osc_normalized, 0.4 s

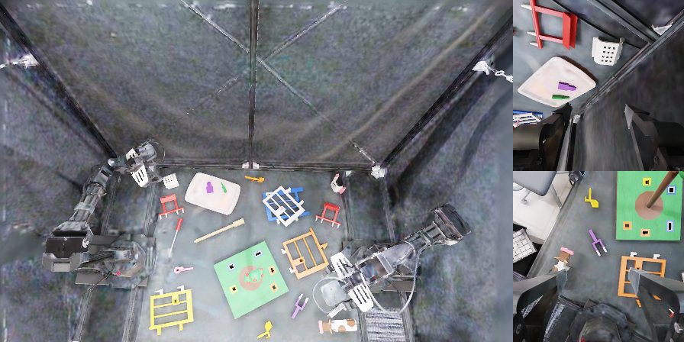R -121 -240 335, -19 34 -92, 89 46 -1, 65. L 318 372 171, 31 -47 -83, 85 53 1, 65. Camera -197 -1 1249, 44 -2 -90, 2 -100 3

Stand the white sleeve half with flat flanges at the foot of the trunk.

[0.000, 0.000, 0.000, 0.000, 0.000, 0.000, -0.98, 0.084, 0.079, -0.286, -0.057, -0.040, -0.123, -1.00]
